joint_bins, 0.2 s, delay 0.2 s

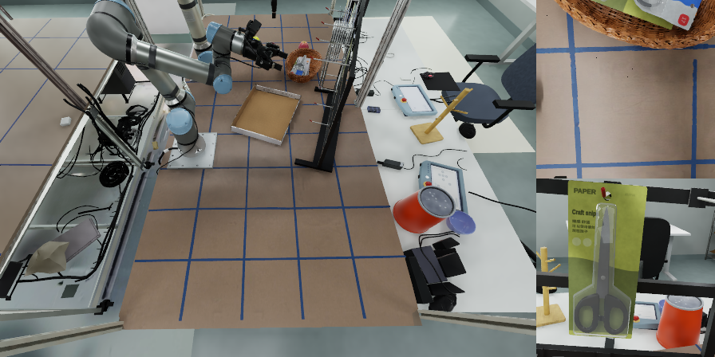R joints 99 -105 131 -193 -115 2, 501 -278 465, 93 -30 -22, -29 -95 8, 88. L joints -74 -84 -94 -92 90 16, 469 371 354, 0 0 -100, 0 -100 0, 87. Camera 433 -1113 997, -1 48 -87, 100 -1 -1

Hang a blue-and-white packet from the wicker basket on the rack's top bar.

114 129 118 161 135 116 255 128 128 128 128 128 128 254
